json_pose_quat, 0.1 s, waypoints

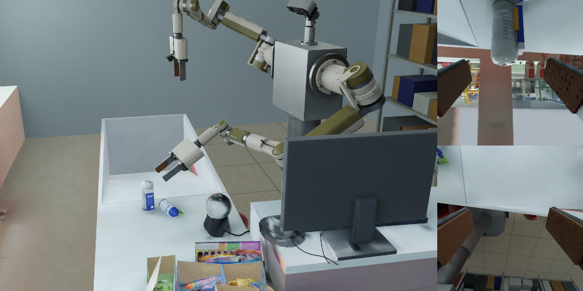R 427 -370 451, -1 1 -100, 0 -100 -1, 84. L 600 -26 146, 83 6 -55, -7 100 0, 84. Camera 984 1680 894, -32 -88 -34, -94 34 0
{"right": {"position": [0.427, -0.370, 0.451], "rotation": [0.004, -1.000, -0.002, 0.003], "gripper": 0.084}, "left": {"position": [0.600, -0.026, 0.146], "rotation": [0.474, -0.028, 0.880, 0.018], "gripper": 0.084}}

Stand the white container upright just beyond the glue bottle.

{"right": {"rotation": [0.005, -1.000, -0.002, 0.002]}, "left": {"position": [0.597, -0.027, 0.149], "rotation": [0.472, -0.027, 0.881, 0.017]}}
